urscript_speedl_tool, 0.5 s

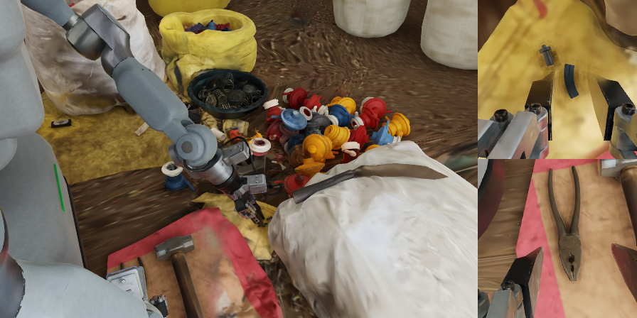R -191 691 401, -24 73 64, 94 0 34, 54. L 57 803 708, 53 85 -2, 2 -4 -100, 26. Camera 836, 0 64 77, 100 1 0

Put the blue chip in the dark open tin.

speedl(in_tool([0.000, 0.000, 0.000, 0.00, 0.00, 0.00]), a=5) # right
rq_move(118) # right
speedl(in_tool([-0.010, 0.000, 0.019, 0.01, 0.00, 0.00]), a=5) # left
rq_move(208) # left
